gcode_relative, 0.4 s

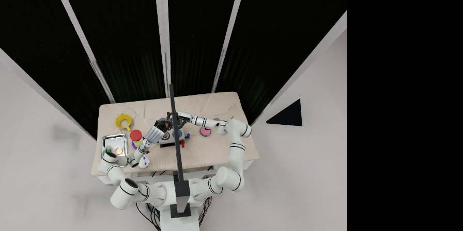R 391 2 314, -53 81 24, 84 53 8, 74, tips -21 76 135, -33 136 151, -43 76 115, -55 77 96, -72 81 90. L 375 32 323, 53 -81 -25, -16 -38 91, 59, tips 13 79 130, 30 127 154, 28 82 89, 43 83 79, 60 85 70. Camera -151 24 1340, 51 -3 -86, -9 -100 -2

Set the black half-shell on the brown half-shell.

T1 G91 G1 X-6.0 Y9.2 Z2.6 A0.0 B0.0 C0.0 S78.8
T2 G91 G1 X0.0 Y0.0 Z0.0 A0.0 B0.0 C0.0 S41.6
